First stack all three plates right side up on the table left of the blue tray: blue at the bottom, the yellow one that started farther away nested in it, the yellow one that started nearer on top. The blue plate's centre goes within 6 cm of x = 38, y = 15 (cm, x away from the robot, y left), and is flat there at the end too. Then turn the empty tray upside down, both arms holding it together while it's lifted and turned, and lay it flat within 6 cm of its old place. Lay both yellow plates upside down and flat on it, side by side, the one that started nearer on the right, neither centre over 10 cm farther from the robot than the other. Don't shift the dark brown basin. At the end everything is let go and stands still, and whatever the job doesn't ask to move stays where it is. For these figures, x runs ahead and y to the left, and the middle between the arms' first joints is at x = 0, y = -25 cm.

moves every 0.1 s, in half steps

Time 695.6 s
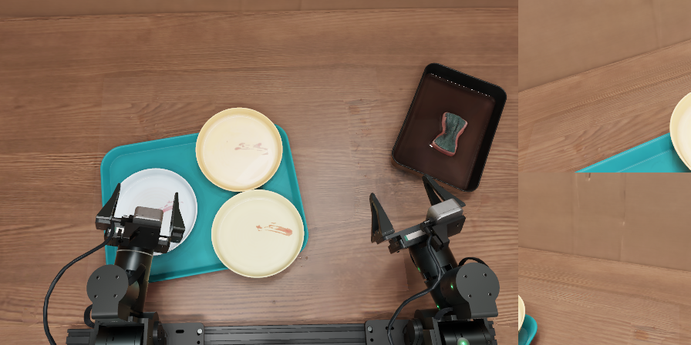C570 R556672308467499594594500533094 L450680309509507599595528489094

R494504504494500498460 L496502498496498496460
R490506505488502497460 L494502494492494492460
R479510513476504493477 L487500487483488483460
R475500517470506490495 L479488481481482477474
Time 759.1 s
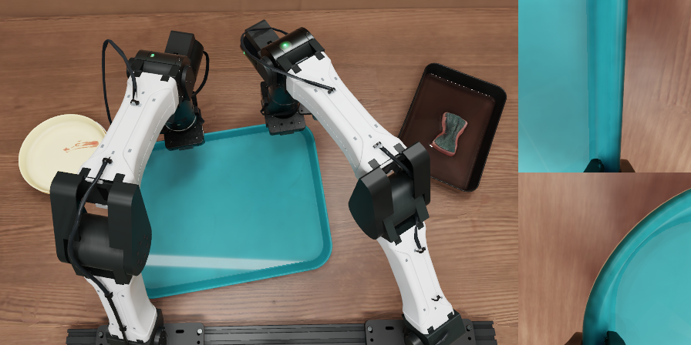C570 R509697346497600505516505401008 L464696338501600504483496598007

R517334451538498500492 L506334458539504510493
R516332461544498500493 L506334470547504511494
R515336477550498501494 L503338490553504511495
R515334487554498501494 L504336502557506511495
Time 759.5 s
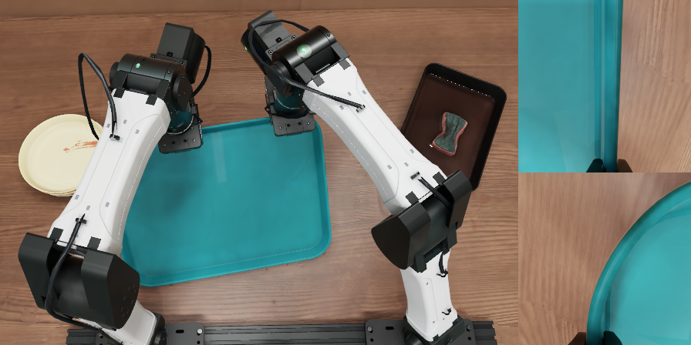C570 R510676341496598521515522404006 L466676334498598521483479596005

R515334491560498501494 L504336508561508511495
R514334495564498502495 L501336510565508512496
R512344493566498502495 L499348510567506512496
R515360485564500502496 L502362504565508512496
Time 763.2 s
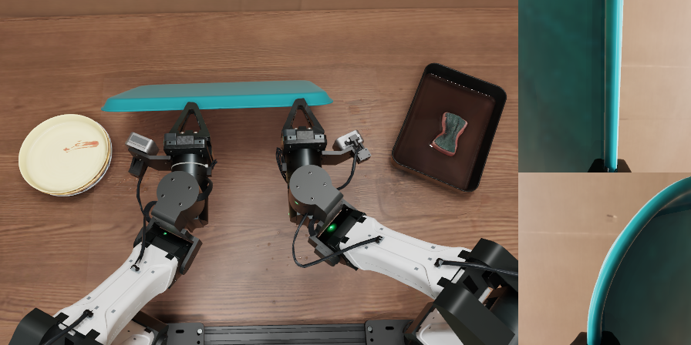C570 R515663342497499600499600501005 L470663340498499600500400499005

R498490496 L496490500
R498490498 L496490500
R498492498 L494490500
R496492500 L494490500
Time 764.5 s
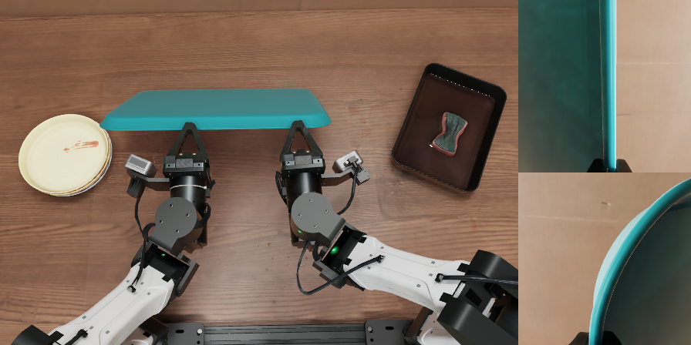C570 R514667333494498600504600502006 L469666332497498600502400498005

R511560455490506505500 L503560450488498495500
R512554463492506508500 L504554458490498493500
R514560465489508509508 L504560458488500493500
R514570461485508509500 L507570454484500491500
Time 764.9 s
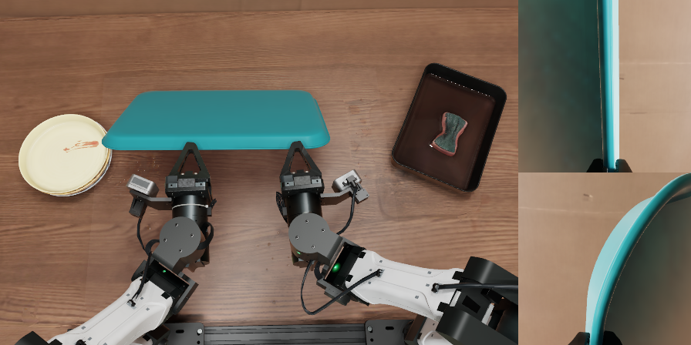C570 R514673326492502600505600498006 L469673325495501600504400501005

R514562469487510509500 L506562462486500491500
R516568469485510511500 L506570462482498491500
R516582465481510511500 L506584456478498493508
R516574471483510511500 L506578462480498493500
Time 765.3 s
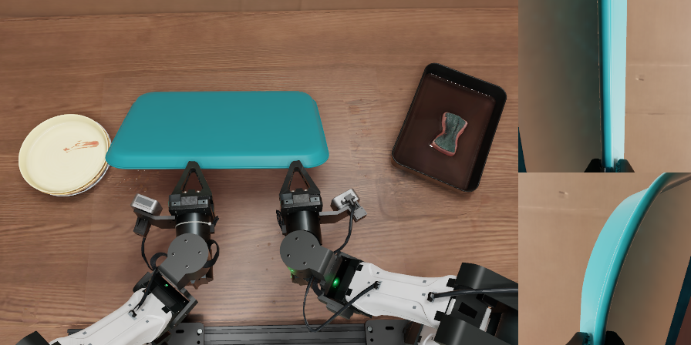C570 R514680320493509599506600492008 L469680319493507600502400507007

R516582473481508509529 L506586464474500493530
R516592473480508505528 L506596464468500492529
R511570481485510513515 L506576470475500487515
R507562484485510519500 L507568474479498477500
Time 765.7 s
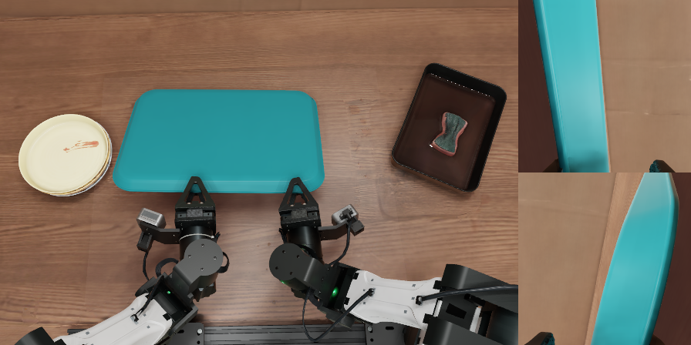C570 R515693315493520598516597481035 L469692315491521597508403521036

R507572484481506517500 L507578474475498477500
R505560490485506517500 L509570478477500479500
R501568490483500515500 L509576476477500479500
R497578488479496513500 L511586477475500479500
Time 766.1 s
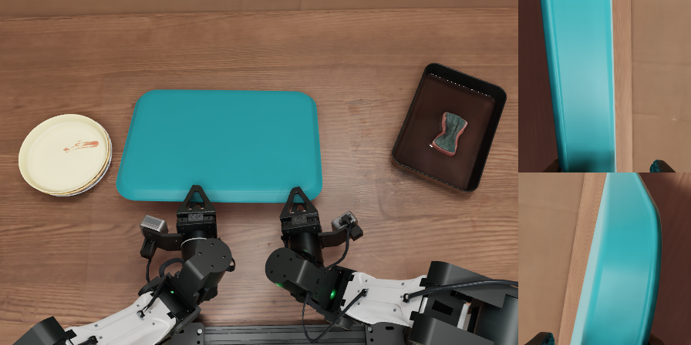C570 R516702313492528596521594474035 L468701312489531594506405532036

R497586486475490511500 L511594475471502484500
R493580488473490515500 L513586475471504484500
R495558486475490517500 L518564471475508489500
R499546482475492517500 L518552467474510495500
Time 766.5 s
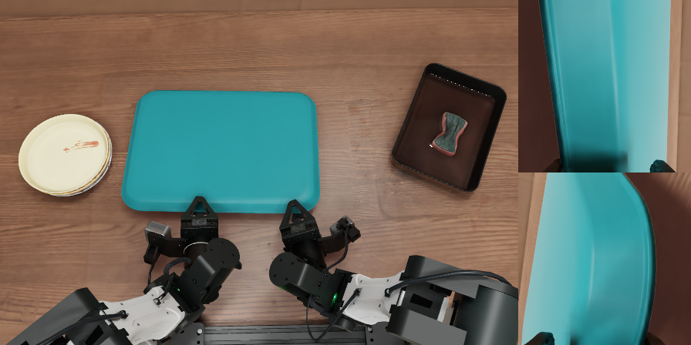C570 R516713309484540590528589465035 L468712309489544589510411545036

R503524476477492517500 L518528461478514499500
R505502474479494517500 L522504461482514497500
R501462482485498519500 L528474468489514489500
R499448486485500517500 L530454474493514486500
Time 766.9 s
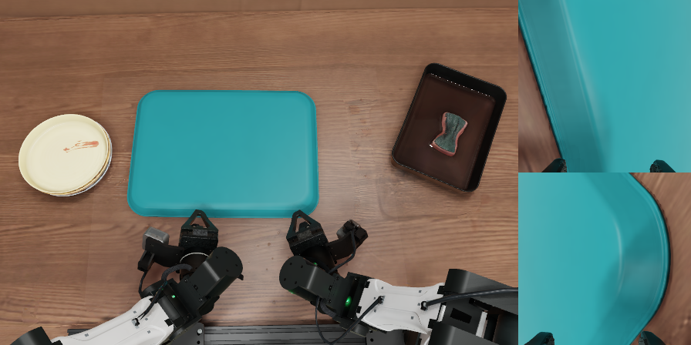C570 R519713303479551583536583458035 L467712303491552585523418552036

R492444492489504517500 L529450484499510480500
R482442499493506522500 L529458490499508478500
R473454509497508524500 L525480491497504482500
R475466511499510526500 L523496491495504486500
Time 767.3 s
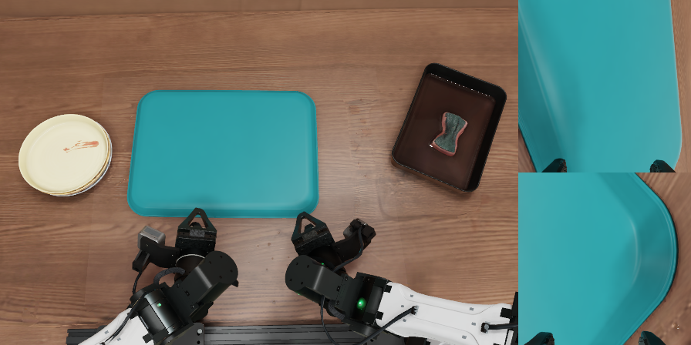C570 R520708301478554581538581456035 L469704302496549587521415549036

R479480511499512522500 L520506493493502488500
R481482511499512522500 L516508493493502488500
R481482511499512522500 L518506493493502488500
R481482511499512522500 L516508493493502488500
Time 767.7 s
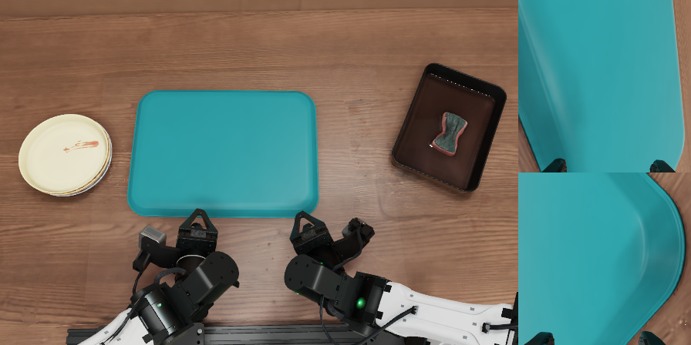C570 R519707302477554581537582456036 L469704302497550587522416549036

R485486509499512520500 L516506495495500486500
R494494506497512516500 L510506497497498488500
R498500504497510512500 L506504498496498492500
R500500502500508508500
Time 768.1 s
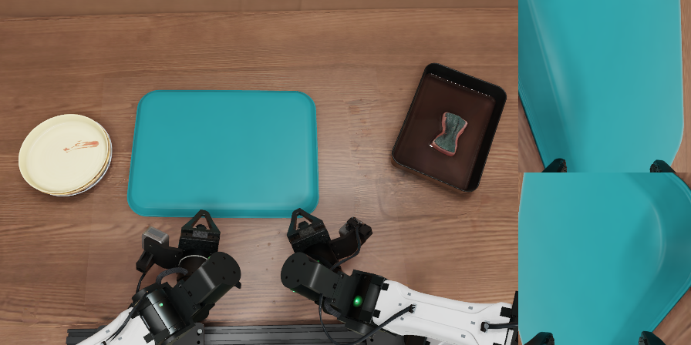C570 R517706302476553581531583454036 L471705301500552586517416551036

R502500502500504504500
R502496502
R502496502
R502498502
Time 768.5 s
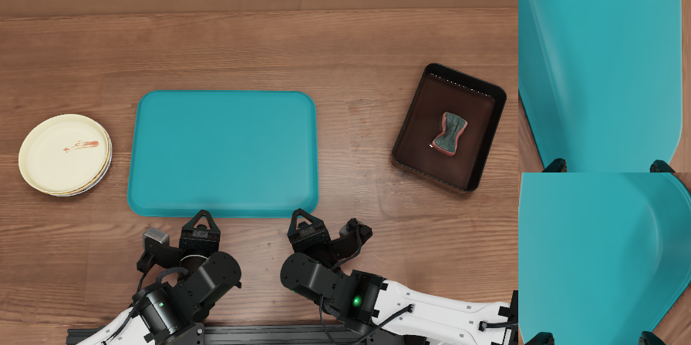C570 R517706302477553581529584453036 L471705301500552585516416551036

hold
hold
hold
hold
R514488501 L499496510498504506500
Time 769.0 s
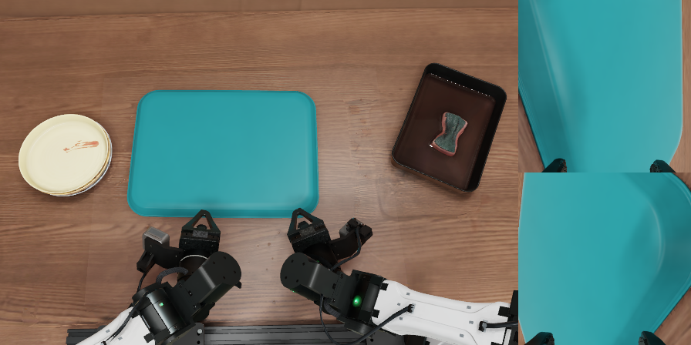C570 R517706303477553582528584454036 L471705301500552585517416551036

R524476501 L501492520495510510500
R546460503500502500500 L508486537491520516500
R560454503 L513482547489528519500
R556460501 L520484543487532519500
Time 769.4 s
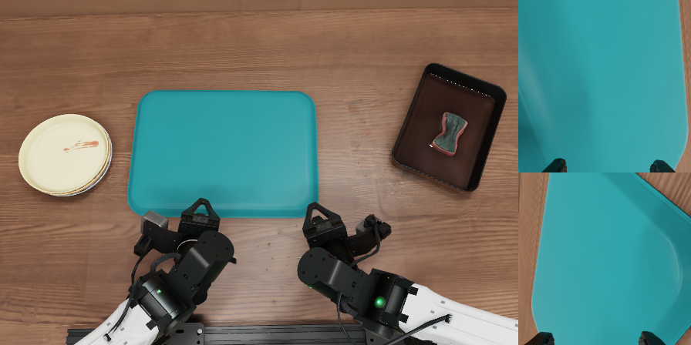C570 R525697304479551584525586454036 L471702307500556583524420554036

R560472501492500500534 L524488543487536521540
R566486500488502497534 L523488545485538521540
R562486501488504501516 L523488545487536519532
R560482503488504503500 L523488549489536519514
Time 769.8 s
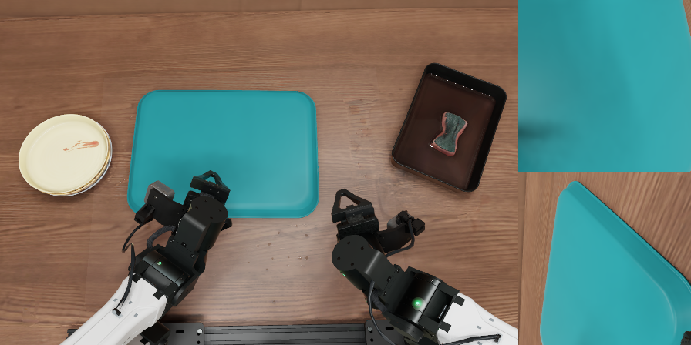C570 R538693305485554583521584450069 L473701315505563577540428557086

R564482506488506505500 L521494549487536519507
R558478507488504507500 L519496549487536519500
R556478507488502507500 L519494551487536519500
R556478505488502507500 L517496551487536519500
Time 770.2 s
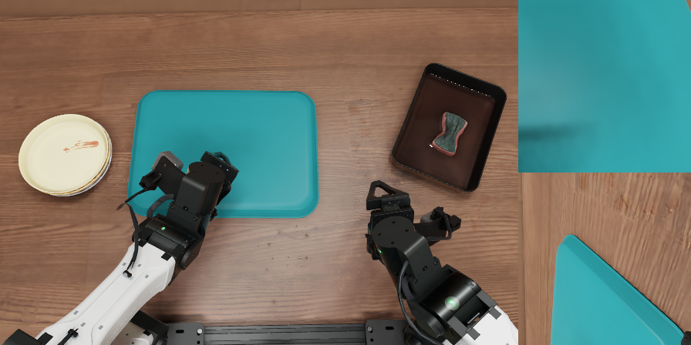C570 R552689307494558581512581443069 L475700324509571570555438556090

R552480503488500505500 L517494551489534519500
R550478505488498507500 L515494553489534519500
R552478505488498507500 L515494557489536519500
R544480504490496507500 L513494553489532517500
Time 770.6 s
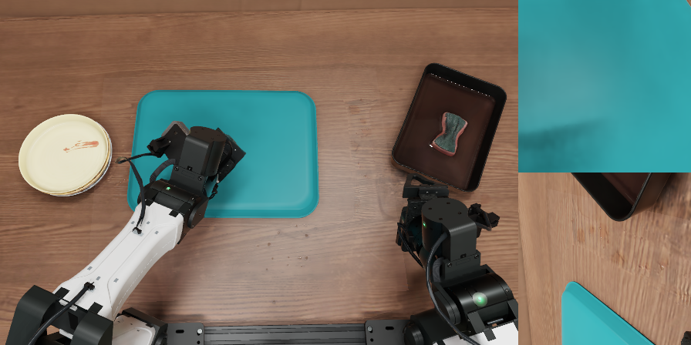C570 R566686309502562578503578438069 L477700333511577562569449551090

R528482504492492508500 L515494559489536521500
R520484503492490508500 L514492569487540523500
R504492502494488506500 L515494581485542525500
R488498499496486504500 L515496585485544525500
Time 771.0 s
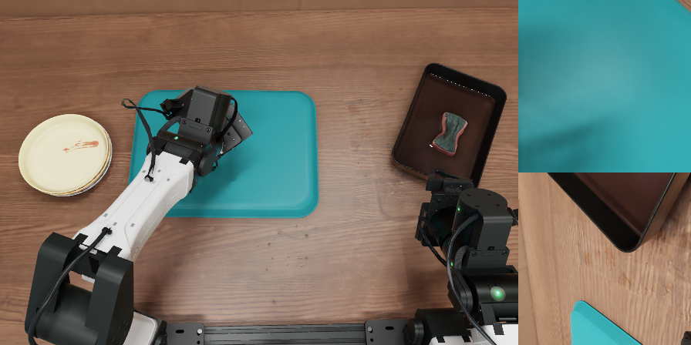C570 R573683310503564577500577436069 L479699344511585551583464543090

R482502497496486504500 L517502587487544525500
R486500497498488504500 L515506587487544525500
R488500497498490504500 L509508561493534518500
R488500497498492504500 L509510563493532518500
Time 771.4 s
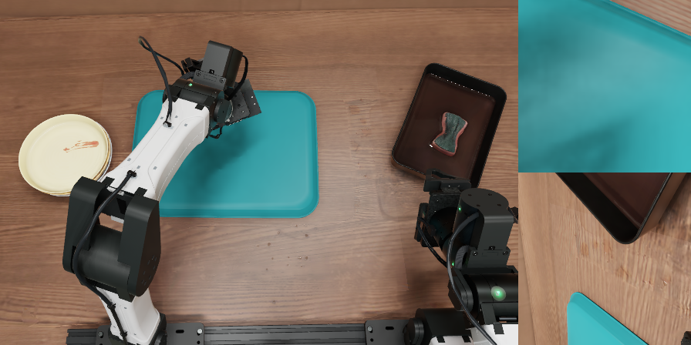C570 R571683310499564577501577436069 L482700357509591541593478528090

R490500499498494502500 L506510566487534521500
R494500500 L507510562491528516500
L505516562491528518500
L501514560489528519500
